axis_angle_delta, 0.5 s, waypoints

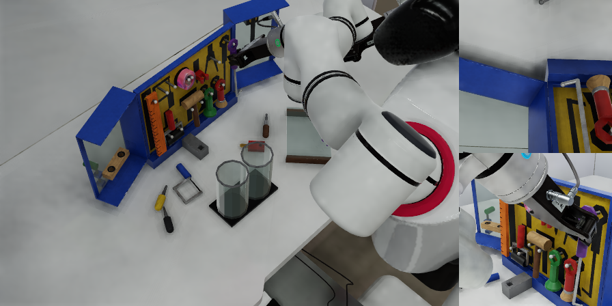R 373 -202 178, 53 73 -42, 81 -59 0, 23. L 497 -67 176, 72 7 -69, -9 100 1, 13. Camera -146 582 1050, 43 -42 -80, -70 -72 0

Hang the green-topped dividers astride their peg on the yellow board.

right position: 0.0 0.0 0.0; gripper: 2.3
left position: 1.2 0.0 -0.4; rotation: -0.59 -0.62 0.52 0.3; gripper: 0.0
